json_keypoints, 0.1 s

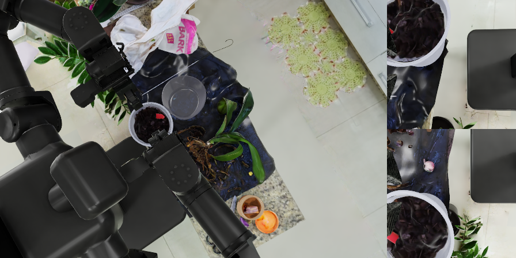R 257 19 141, 0 21 -98, 0 98 21, 24. L 256 177 142, 1 -20 -98, 0 98 -20, 24. Camera 271 -133 1198, 8 13 -99, 83 -55 0
{"right": {"points": [256.7, -7.1, 258.2, 256.6, -2.9, 136.3, 256.4, 40.0, 145.7]}, "left": {"points": [254.9, 201.3, 259.9, 255.6, 198.6, 137.9, 255.8, 155.3, 146.8]}}

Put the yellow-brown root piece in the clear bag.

{"right": {"points": [256.8, -7.2, 258.4, 256.9, -3.1, 136.5, 256.7, 40.1, 145.9]}, "left": {"points": [261.2, 202.1, 266.9, 258.5, 195.6, 145.1, 258.9, 152.4, 155.5]}}
